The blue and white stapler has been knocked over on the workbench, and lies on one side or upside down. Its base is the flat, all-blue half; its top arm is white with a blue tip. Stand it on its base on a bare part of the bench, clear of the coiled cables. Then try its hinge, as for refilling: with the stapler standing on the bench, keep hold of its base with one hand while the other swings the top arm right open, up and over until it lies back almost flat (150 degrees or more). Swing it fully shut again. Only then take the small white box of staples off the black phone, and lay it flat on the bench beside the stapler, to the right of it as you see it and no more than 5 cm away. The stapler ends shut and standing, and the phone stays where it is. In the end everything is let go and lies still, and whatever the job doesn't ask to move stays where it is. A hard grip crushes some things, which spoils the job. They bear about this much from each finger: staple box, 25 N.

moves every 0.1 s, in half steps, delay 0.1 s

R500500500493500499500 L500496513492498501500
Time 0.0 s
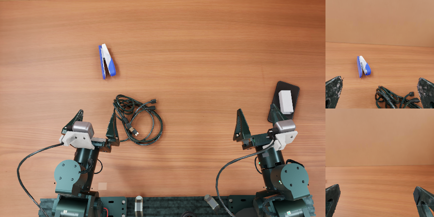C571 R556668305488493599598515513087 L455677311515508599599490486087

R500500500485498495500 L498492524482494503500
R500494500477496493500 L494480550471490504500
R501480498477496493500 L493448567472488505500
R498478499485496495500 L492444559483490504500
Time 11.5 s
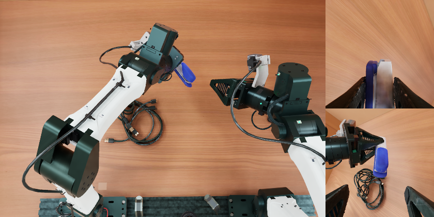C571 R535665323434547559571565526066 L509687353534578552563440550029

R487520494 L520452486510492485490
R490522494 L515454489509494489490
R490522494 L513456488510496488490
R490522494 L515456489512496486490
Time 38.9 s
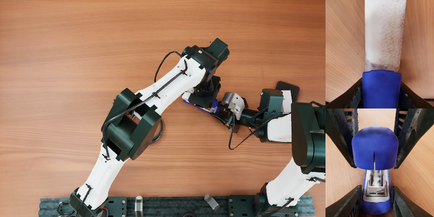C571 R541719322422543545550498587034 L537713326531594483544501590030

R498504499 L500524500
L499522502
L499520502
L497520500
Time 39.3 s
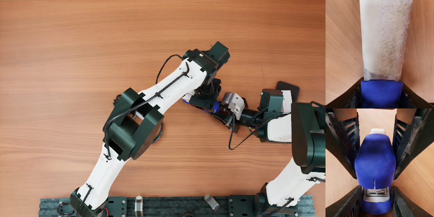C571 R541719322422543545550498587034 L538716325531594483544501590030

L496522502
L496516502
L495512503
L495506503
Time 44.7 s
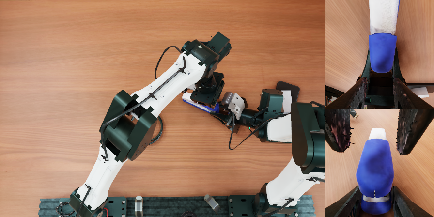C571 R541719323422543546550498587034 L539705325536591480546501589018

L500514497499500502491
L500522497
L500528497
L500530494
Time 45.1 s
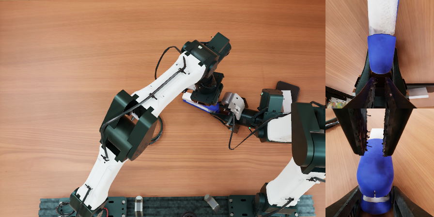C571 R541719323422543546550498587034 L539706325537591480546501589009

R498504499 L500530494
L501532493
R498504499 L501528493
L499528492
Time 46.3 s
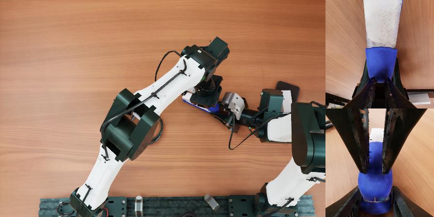C571 R541719323422543546550498587034 L539710325537591481545501589008

L498514496
L498514496
L498514496
R498504499 L498512496
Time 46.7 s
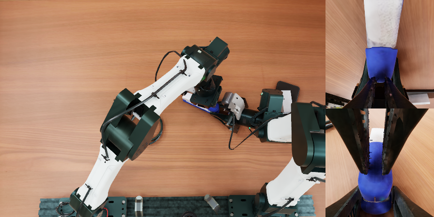C571 R541719323422543546550498587034 L539711325537591481545501589008

L498510496
L498508496
L498506496
L497504497
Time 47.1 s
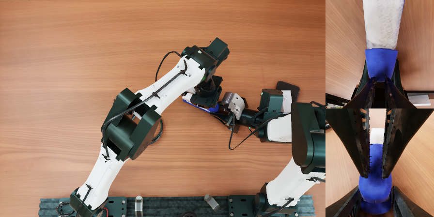C571 R541719323422543546550498587034 L540711325537591480545501589008

L497502497
L497502497
hold
L500494500501500498500
L500486500
L502468501505500497500
R500502500 L503450505509500492500
R499500502497500500537 L501440508511500491500
R500498503502500501537 L498428512512500489500
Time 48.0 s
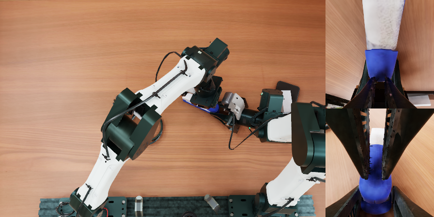C571 R541719323422543546550498587042 L539711325537591480545501589008

R499496502502498501528 L478420526513496490500
R490498484496496505500 L458414540515492489500
R494492482495494506500 L445412555515488489514
R498486480495494506500 L438402576520486486514
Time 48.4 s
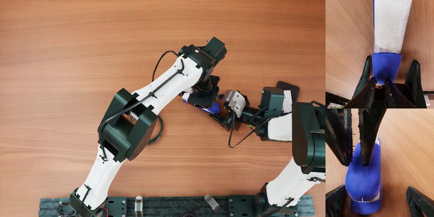C571 R542718325424544548551495586070 L534710326536591480542503591015

R501478480498494506500 L440394580523486483507
R497476485502494507500 L462398563523492483500
R504458483503494508500 L464398561523490483526
R514440478504494511500 L460396566524488484526
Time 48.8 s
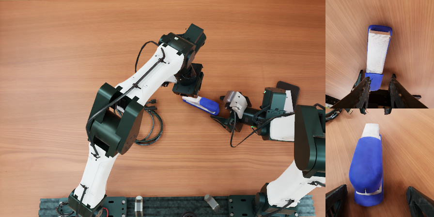C571 R544718323426548547552498585070 L524708335537592485534502594035

R510434485509492511500 L465394562524488484512
R509418489515492513500 L473394559527490484523
R509404489513492516500 L487394552528492482523
R525390498510506513500 L497396540526496482511
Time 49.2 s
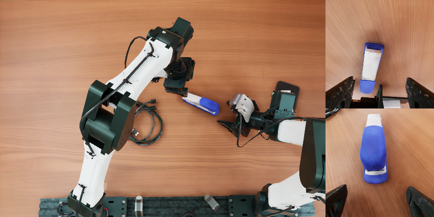C571 R550715317429555545555503583070 L518706339537592488528501596069

R535384511509518508500 L501400535526498482500
R545392518503528505500 L504404532524498484500
R548404520496534505500 L505404531524500484500
R553416521490538505500 L505406531524500484500
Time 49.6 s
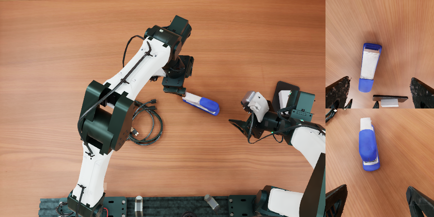C571 R559705316441562552567502574070 L517706340537592489528501596069

R553422521490540505500 L505406531524500484500
R554426523492542503500 L507412529523500485500
R554428523492544503500 L506432521516500487500
R554434523492546503500 L505464510509500492500
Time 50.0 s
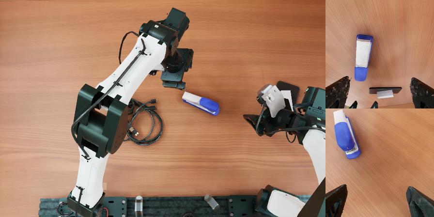C571 R570700316459573555582504556070 L518695344542591498526490596069

R554438523492546503500 L504492501
R553446521489546504500 L503506497
R554448523492548503500 L501508496
R556456524492548503500 L501508496
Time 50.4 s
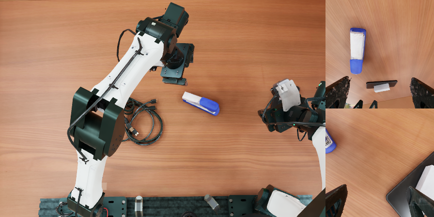C571 R581697316480583553594501535070 L518693345544590500526487596069

R553466521490548502500 L501508496
R553476521489548504500 L500508497
R551478520490548502500 L498508496
R531476522499536507500 L498508496
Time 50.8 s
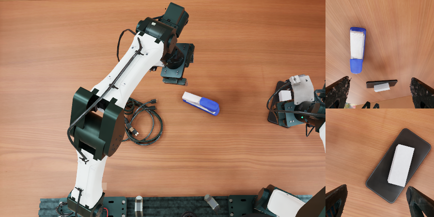C571 R591697317499590544599495512070 L518693345544590500526487596069

R523480525502532507506 L498508496
R516486527505528510506 L498508496
R512488529504526511500 L500506497
R501488533510518513500 L500504497
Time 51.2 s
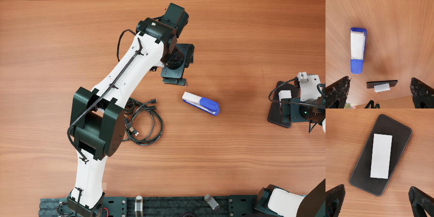C571 R597700317509593536600491499075 L518693344544590499526488596069

R493486539515512513500 L500504497
R486484541518508516500 L500504497
R482488540520504517500
R479488537518502518500
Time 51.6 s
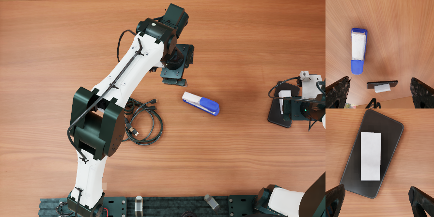C571 R599701318513593535599489494075 L518694344544590499526488596069

R476490535517502520500
R473494532516502519500
R473490532516502519500
R471486528516500519500
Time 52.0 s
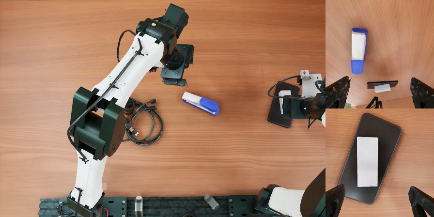C571 R600703320513593535599488493075 L518694344544590499526488596069

R471486525516500519500
R471484525517500520500
R468484525517500520500
R466484524516500521500
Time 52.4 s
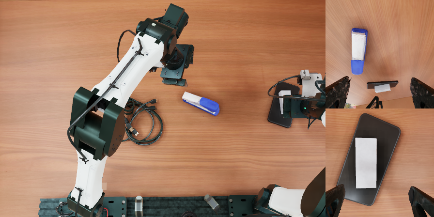C571 R600703320514592536599488492075 L518694344544590499526488596069

R469486521513498519500
R472486518511498518500
R477486515511496515500
R481488513509496511500
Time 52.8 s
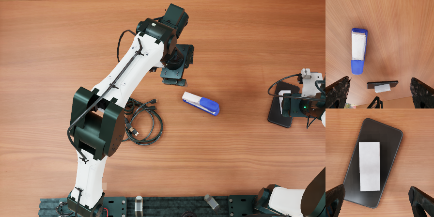C571 R598702321509592538599494490075 L518694344544590499526488596069

R488488511508496506500
R494490508506498502500
R499492504
R500494503
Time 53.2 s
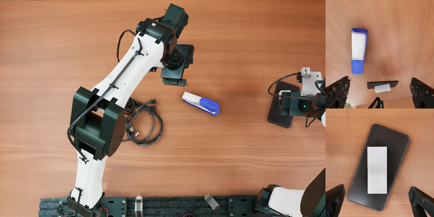C571 R597701322506591541600497491075 L518694344544590499526488596069

hold
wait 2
R499508507498498499500
R497518513
R497534519
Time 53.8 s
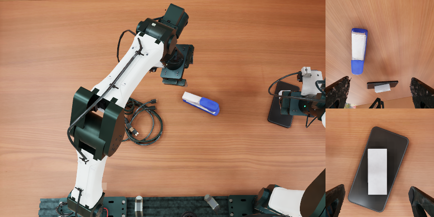C571 R597701324507590543600497492075 L518694344544590499526488596069

R494550516494498500500
R492558509490498502500
R493550499489498501500
R494548495489500501500
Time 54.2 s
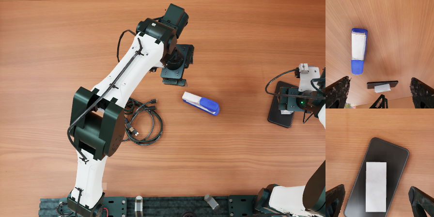C571 R597705328506589545600496493075 L518694344544590499526488596069

R494544495490500502500
R495546493489500501500
R494546492489500501500
R494544492489500501500
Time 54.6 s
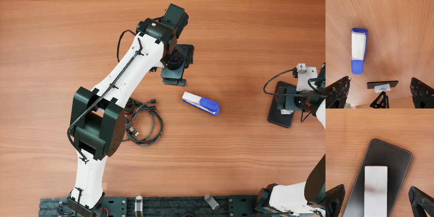C571 R597707330506589545600496493075 L518694344544590499526488596069

R494544492489500501500
R495544490489500501500
R495538488489500501484
R495534485489500501484
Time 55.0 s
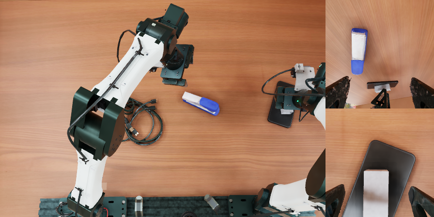C571 R597710330506589545600497493067 L518694344544590499526488596069

R495530488490500499492
R493530486490500499500
R495530485490500499500
R495530485489500501500
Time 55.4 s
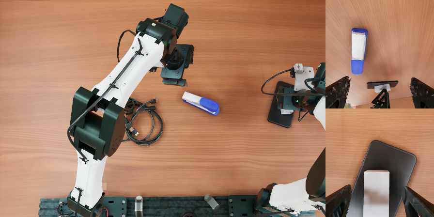C571 R597711330505589544600497494060 L518694344544590499526488596069

R498522487492500501500
R498512493
R498504496
R500504497
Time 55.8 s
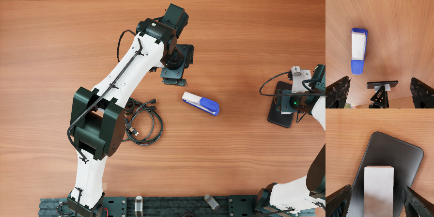C571 R596713329505591542600497494060 L518694344544590499526488596069

hold
hold
hold
R500500500500500500495
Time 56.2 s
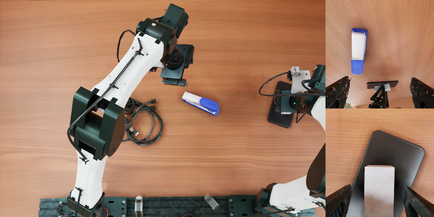C571 R596713329505591541600497494060 L518694344544590499526488596069

R500500500500500500495
R500500500500500500495
R500500500500500500495
R500500500500500500495
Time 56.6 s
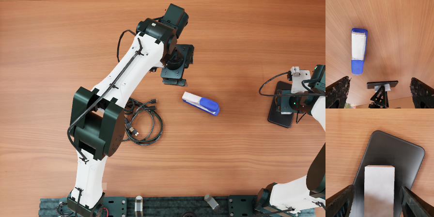C571 R596713329505591541600497494051 L518694344544590499526488596069

R500500500500500500495
R500500500500500500495
R500500500500500500495
hold
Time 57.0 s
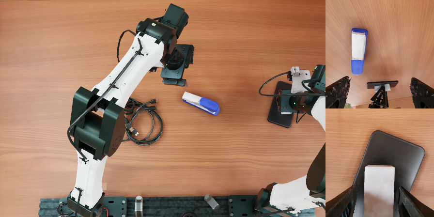C571 R596713329505591541600497494044 L518694344544590499526488596069

hold
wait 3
R500500500500500500495
R500500500500500500495
R500500500500500500495
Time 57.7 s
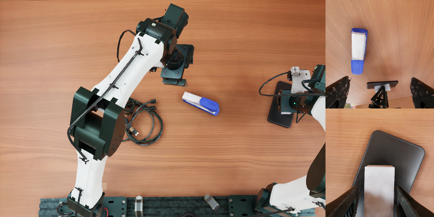C571 R596713329505591541600497494039 L518694344544590499526488596069

R500500500500500500495
R500500500500500500495
R500500500500500500495
R500500500500500500495
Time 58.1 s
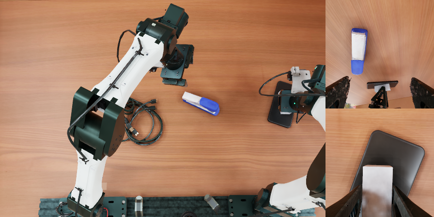C571 R596713329506591541600497494032 L518694344544590499526488596070

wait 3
R500490503503500500500
R502482504507500498500
R504456511514500496500
R507432516521500491500
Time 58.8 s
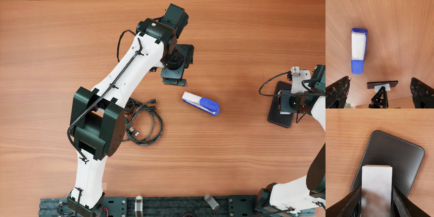C571 R596713329506591541600497494031 L518694344544590499526488596070

R510412522528500489500
R512406520529502488500
R507432514521500491500
R506458508512500495500
